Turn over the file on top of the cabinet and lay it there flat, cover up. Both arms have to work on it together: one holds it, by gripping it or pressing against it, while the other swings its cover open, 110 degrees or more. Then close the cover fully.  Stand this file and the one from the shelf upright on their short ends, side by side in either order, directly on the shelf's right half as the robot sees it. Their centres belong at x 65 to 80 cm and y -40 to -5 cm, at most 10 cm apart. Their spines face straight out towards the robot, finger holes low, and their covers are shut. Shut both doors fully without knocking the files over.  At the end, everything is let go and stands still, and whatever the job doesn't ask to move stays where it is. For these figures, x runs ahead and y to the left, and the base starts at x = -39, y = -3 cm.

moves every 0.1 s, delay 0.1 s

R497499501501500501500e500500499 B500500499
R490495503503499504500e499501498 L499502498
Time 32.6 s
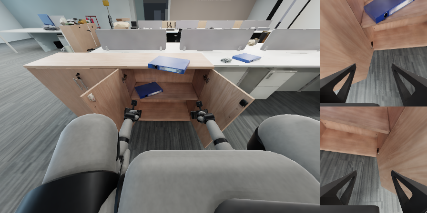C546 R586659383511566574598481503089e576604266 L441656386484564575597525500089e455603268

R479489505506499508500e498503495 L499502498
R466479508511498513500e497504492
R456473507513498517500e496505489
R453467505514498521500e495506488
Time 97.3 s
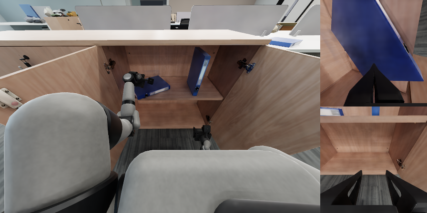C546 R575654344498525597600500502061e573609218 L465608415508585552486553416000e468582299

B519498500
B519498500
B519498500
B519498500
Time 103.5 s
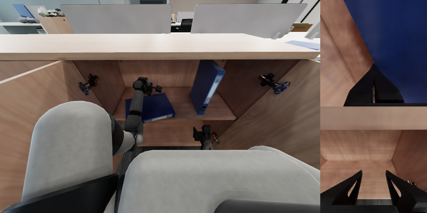C546 R573650338500525597600500500061e568604212 L480613390506594534483534408000e466590285

L509514475497499500500e491513483
L501498488500499500500e485504492
L496481495504500500500
L497474499506500500500
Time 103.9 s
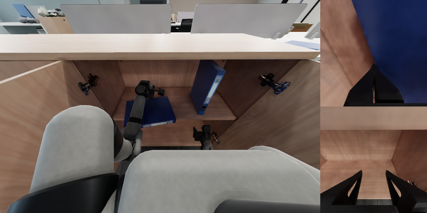C546 R573650338500525597600500500061e568604212 L481612384505594535484535408000e464593279

L500474502506500499500
L499489501503500499500e488497501
L498498500e489498500
L497501500
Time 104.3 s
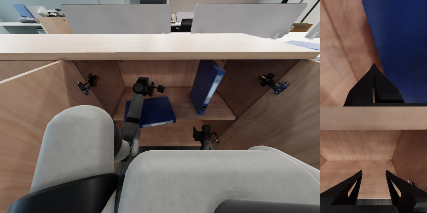C546 R573650338500525597600500500061e568604212 L481606383507592538484539409000e462593279

hold
hold
hold
hold
hold
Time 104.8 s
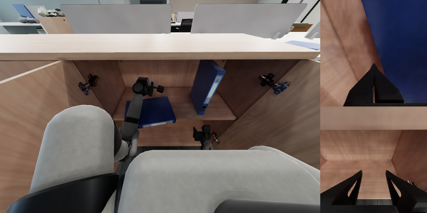C546 R573650338500525597600500500061e568604212 L481606384507592539484540410000e461593278

hold
B496497500
B491495501
B487493501
B484492500
B483491500
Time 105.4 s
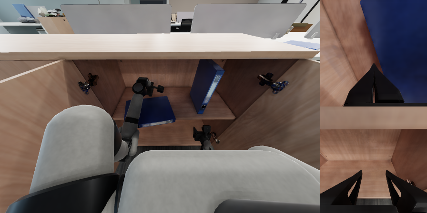C546 R573654340500525597600500500061e569609214 L480610385506592539485540410000e461598280

B483491500
B483491501
B483491501
B483491501
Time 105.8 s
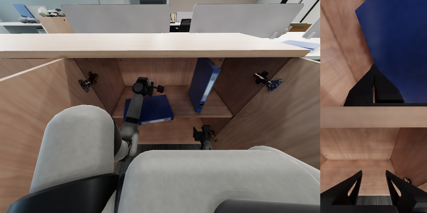C546 R571653345500525597600500500061e566607219 L479609391507592539484540410000e459597286

B483490501
B483490500
B483490500
B483491500
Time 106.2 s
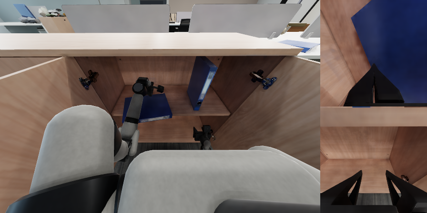C546 R573654340500525597600500500061e569608214 L481609385506592539485540410000e461597280

B483491500
B483491500
B483491501
B482491501
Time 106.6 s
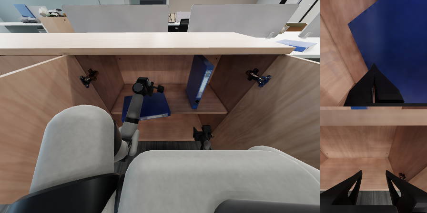C546 R573652343499525597600500501061e570607217 L481608387506592539485540409000e461596282

B482491500
B482491500
B483491501
B483491501
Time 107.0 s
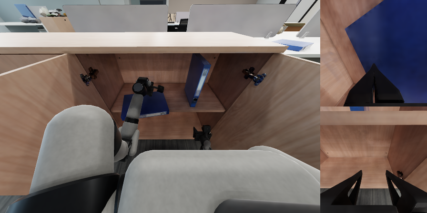C546 R573653341501525597600500499061e568607215 L482609387507592539484540410000e461596282

B483491500
B483490500
B483490500
B483490501
